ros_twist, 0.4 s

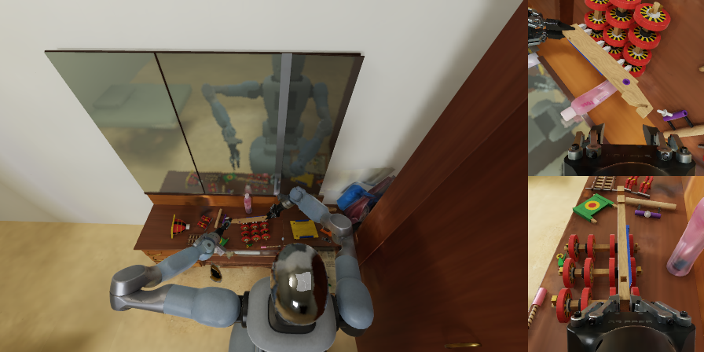R 594 88 95, -11 63 -77, 99 16 0, 14. L 514 321 173, 82 -21 -53, -28 65 -71, 54. Camera -124 76 1340, 66 2 -75, 3 -100 0

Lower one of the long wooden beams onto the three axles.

right_twist: {linear: {x: 0.001, y: 0.003, z: -0.002}, angular: {x: 0.00, y: 0.00, z: 0.00}}
right_gripper: {position: 0.000}
left_twist: {linear: {x: 0.000, y: 0.000, z: 0.000}, angular: {x: 0.00, y: 0.00, z: 0.00}}
left_gripper: {position: 0.054}
